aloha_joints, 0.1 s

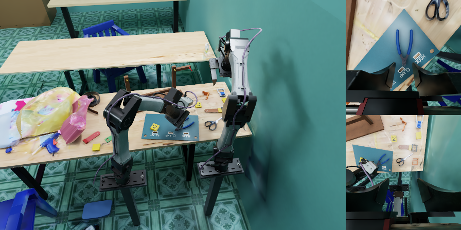R joints -11 85 109 -86 -4 -9, 274 -279 317, 48 -2 -88, -3 -100 0, 87. L joints -46 99 59 -14 5 8, 270 -67 62, 35 -48 -80, -83 -56 -2, 52. Camera -539 74 974, 69 -10 -72, -14 -99 0
[-0.808, 1.721, 1.025, -0.246, 0.081, 0.141, 0.60, -0.200, 1.480, 1.911, -1.506, -0.076, -0.153, 1.00]

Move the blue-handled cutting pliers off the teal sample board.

[-0.801, 1.812, 1.037, -0.247, 0.081, 0.151, 0.58, -0.200, 1.480, 1.911, -1.506, -0.076, -0.153, 1.00]
